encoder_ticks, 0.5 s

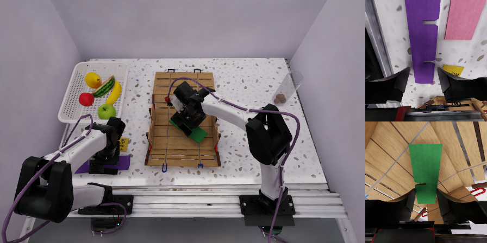R joints 43 115 88 -47 -2 -7, 303 -22 56, 19 22 -96, 76 -65 0, 61. L joints -11 75 35 -57 -22 -107, 161 304 18, -4 39 -92, 100 9 -1, 82. Camera -118 14 850, 50 0 -87, 0 -100 0
2532,3361,3052,1518,2024,1969,61,1926,2906,2446,1399,1797,828,82

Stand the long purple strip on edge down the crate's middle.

2541,3363,3031,1546,2032,1960,49,1926,2902,2435,1416,1797,833,83
